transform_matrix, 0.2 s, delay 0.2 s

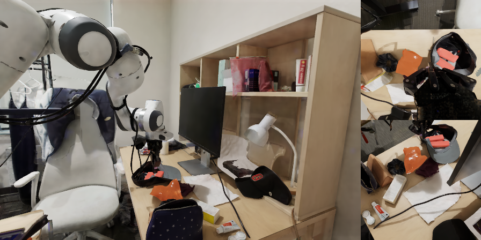R 579 265 96, 3 3 -100, 20 98 4, 2. Camera 226 -487 469, 55 83 -14, 84 -55 2
matrix: -0.979 0.201 0.031 0.579 0.202 0.979 0.034 0.265 -0.023 0.039 -0.999 0.096; gripper: 0.002

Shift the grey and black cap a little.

matrix: -0.945 0.328 -0.006 0.580 0.328 0.945 0.002 0.268 0.006 0.000 -1.000 0.043; gripper: 0.001
